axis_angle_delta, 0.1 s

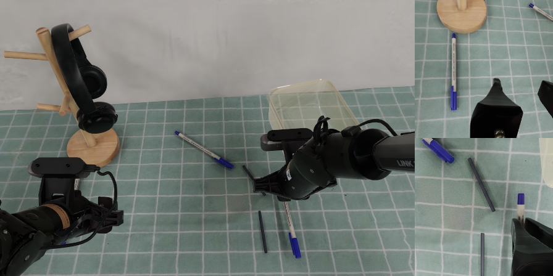R 346 -93 39, 25 8 -97, 8 -99 -6, 8. L 294 243 104, 57 -13 -81, -11 -99 8, 50. Camera 35 38 641, 60 2 -80, -1 -100 -4

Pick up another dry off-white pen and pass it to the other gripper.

right position: 1.5 3.8 3.8; rotation: 0.99 -0.09 0.12 7.3; gripper: 0.0
left position: 0.1 -4.2 0.3; rotation: -0.53 0.81 0.25 5.7; gripper: 5.0
